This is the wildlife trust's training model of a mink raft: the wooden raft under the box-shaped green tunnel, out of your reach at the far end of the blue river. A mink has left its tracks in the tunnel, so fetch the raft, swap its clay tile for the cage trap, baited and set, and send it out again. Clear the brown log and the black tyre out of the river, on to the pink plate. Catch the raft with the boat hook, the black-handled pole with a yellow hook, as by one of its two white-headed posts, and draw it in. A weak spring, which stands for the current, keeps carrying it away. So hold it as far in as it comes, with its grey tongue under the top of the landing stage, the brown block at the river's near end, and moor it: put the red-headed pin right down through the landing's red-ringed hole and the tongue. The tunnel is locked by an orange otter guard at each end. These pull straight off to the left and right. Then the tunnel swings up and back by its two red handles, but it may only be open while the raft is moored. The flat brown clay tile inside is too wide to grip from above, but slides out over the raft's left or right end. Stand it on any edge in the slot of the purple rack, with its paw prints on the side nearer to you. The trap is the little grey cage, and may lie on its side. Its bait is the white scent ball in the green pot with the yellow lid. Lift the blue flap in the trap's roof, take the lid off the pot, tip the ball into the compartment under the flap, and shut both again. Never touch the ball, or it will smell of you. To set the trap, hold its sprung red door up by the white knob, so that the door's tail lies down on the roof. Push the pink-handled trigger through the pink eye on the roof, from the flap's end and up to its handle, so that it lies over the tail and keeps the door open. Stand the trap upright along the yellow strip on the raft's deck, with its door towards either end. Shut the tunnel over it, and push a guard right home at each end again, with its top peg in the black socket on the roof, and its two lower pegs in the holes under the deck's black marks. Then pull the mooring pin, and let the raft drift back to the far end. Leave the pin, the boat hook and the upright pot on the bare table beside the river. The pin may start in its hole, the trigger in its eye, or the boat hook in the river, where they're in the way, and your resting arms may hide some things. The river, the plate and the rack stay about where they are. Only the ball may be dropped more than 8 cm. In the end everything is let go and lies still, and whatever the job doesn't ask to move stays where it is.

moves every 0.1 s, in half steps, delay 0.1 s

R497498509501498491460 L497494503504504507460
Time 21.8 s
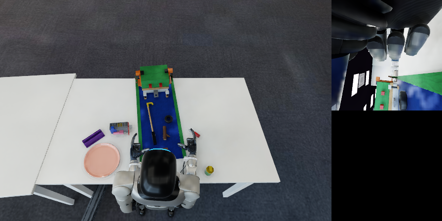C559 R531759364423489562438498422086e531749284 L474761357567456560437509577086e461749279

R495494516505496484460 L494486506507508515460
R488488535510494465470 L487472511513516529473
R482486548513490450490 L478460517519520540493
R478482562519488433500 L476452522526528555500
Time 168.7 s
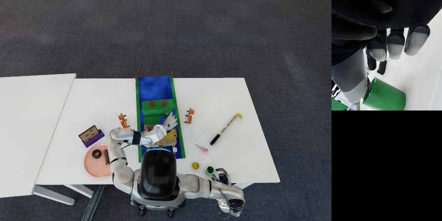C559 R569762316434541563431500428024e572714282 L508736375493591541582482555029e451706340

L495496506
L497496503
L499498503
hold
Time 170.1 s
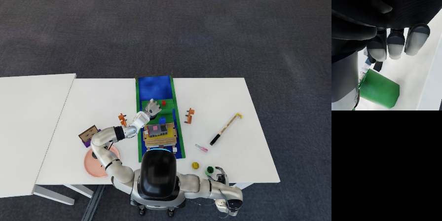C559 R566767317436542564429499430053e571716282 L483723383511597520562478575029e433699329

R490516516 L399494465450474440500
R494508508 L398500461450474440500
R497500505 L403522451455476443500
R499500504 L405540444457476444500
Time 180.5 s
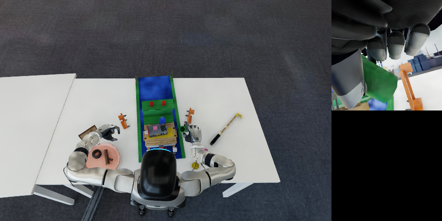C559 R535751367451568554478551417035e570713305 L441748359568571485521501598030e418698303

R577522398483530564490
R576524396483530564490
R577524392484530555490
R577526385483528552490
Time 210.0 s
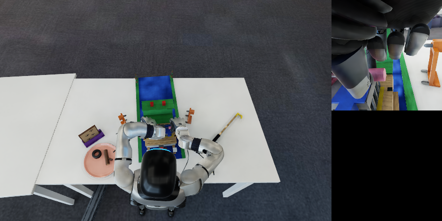C559 R513751375474596502506503400014e557711325 L481749371492600499489500599015e466692341

R496502499
R496500499
R496500499
R495500497
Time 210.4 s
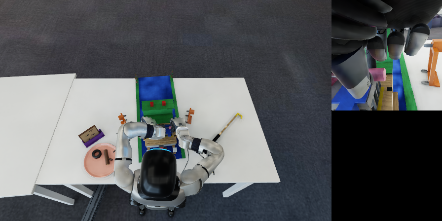C559 R513751375474596502506503400014e558710325 L481749371492600499488500599015e466692341

R496500499
R497500497501498504490
R498498494500496506490
R496498495500496506490
R492500496
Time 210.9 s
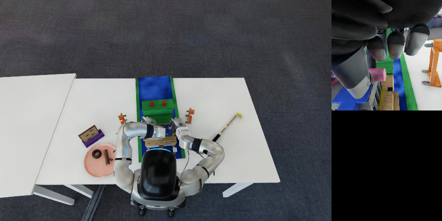C559 R513751374472596502507504400014e558711325 L482749371493600498489501599015e466692341

R489500497 L496498499
R487498498 L496498499
R491498499 L496500501
R491500497 L496500499
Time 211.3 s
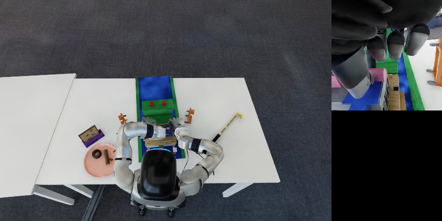C559 R510751374471596502508504400014e557711326 L482749371493600499490501599015e466692341

R489500497 L496500501
R491498499
R491498499
R491500499
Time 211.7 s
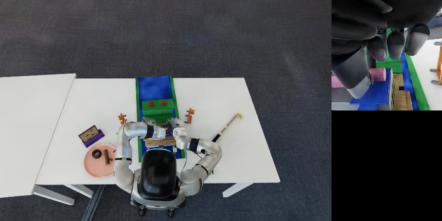C559 R508751374471596502508504400014e555712327 L482749371492600498490501599015e466692341

R491500499
R491500499
R489498499
R489500499
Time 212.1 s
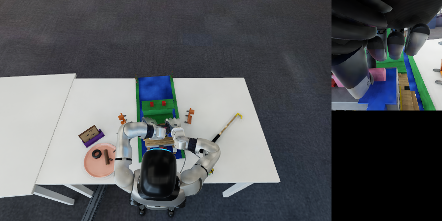C559 R505751373471596502508504400014e554713328 L482749371492600498489501599015e466692341

R491500499
R487500500
R485500498
R489500497
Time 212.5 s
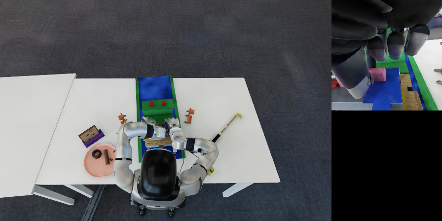C559 R504751374472596503506504400014e552713329 L481749371491600498489501599015e466692341

R493500498 L504500499
R495500497 L506500498
R495500497 L506500498
R492500496 L506500498
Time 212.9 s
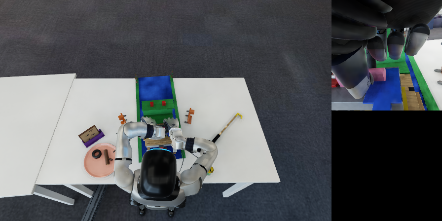C559 R504751374472596503506505400014e551713329 L481749371491600499488500599015e466692341

R494500495 L506502498
R495500497 L504502499
R497500497 L504502499
R497500497 L504502499
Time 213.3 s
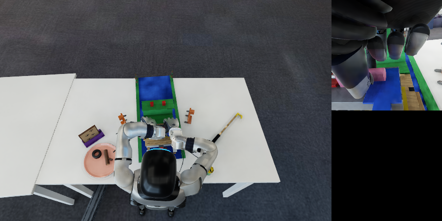C559 R504751374472596502506504400014e552713329 L481749371491600499489500599015e466692341

hold
R497500497 L504500499
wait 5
R498500501500498500523 L502500499502500499519
R498500501500498500523 L502500499502500499519
R498500501500500500515 L502500499499500498512
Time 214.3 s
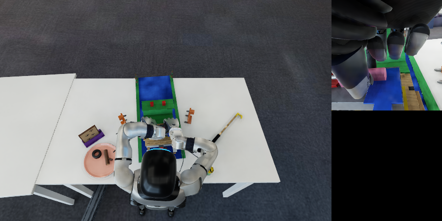C559 R501751372469595500511504401027e552713329 L484749371495600500491500600025e466692341

R516504505501508496500 L484502501497494505500
R516502505501506496500 L486500502502496506500
R509502503 L491496505
R507502502 L494500500
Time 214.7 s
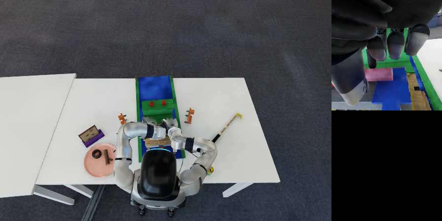C559 R503751373471596501508504400029e551713329 L482749371492600500489499599026e466692341

R505494503 L497494497497500497500
R505486503 L499486498498500494500
R507472502 L504468499503502489500
R507460502 L507456496503502484500
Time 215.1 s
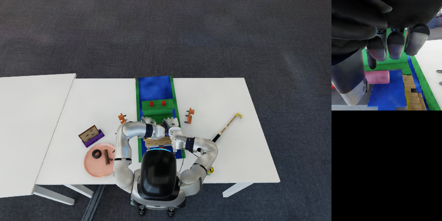C559 R504749374472596502508504400029e552711329 L482747371495600499488501599026e463689340

R526440515501504497500 L508466485502502460500e445458484
R542424527502508493500 L510484478500504441500e415472477
R561426541505514488500 L514498470499504425500
R573438550504516486500 L521502468502506420500
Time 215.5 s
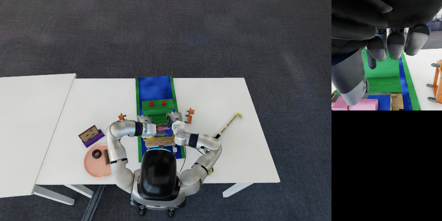C559 R510736378476597506504507400029e554703329 L480742368525597500486503599026e450686336

R589466562504520480500 L528490474506516420500
R596480570507522477500 L533476483511526423500
R595508569509522476500 L535462499514546452500
R597524568509522476500 L535452510517560476500
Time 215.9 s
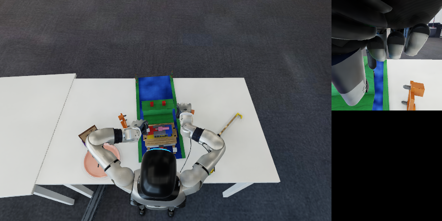C559 R526732389489599511493510401029e555698328 L482741365564577498497506600026e434689328

R586544561508518479500 L531448524523570507500
R576554554507516481500 L521448533526572523500
R567560546508512485500 L518450538526572536500
R561562540507512487500 L516452537525570540500
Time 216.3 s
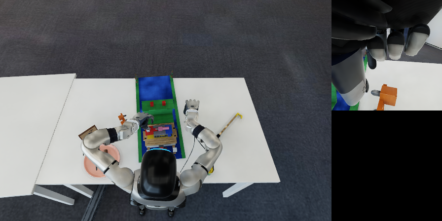C559 R537742399500599515485514402029e553703330 L486731370553583482538495592026e433686326

R541538525506508492500 L514454538525566538500
R525510513505504494500 L510456537524562536500
R514496504 L509460535525556532500
R507498502 L509460535524552530500e536502526
